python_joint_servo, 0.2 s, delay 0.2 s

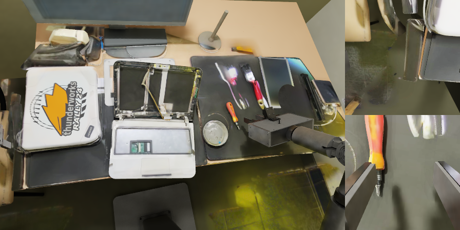R joints 102 -87 -83 -114 8 95 -10, 435 -322 67, 52 5 -85, 11 -99 1, 40. L joints -115 -87 105 -109 -13 134 -22, 445 425 117, -4 0 -100, 2 -100 0, 80. Camera 305 91 652, 29 -22 -93, -18 -97 17
right.servo_j([1.783, -1.518, -1.450, -1.990, 0.142, 1.666, -0.174])
right.gripper.move(0.040)
left.servo_j([-2.010, -1.519, 1.828, -1.898, -0.221, 2.341, -0.381])
left.gripper.move(0.080)

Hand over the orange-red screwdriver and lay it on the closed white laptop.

right.servo_j([1.945, -1.575, -1.500, -1.827, 0.057, 1.780, -0.178])
left.servo_j([-2.004, -1.521, 1.830, -1.905, -0.219, 2.343, -0.383])
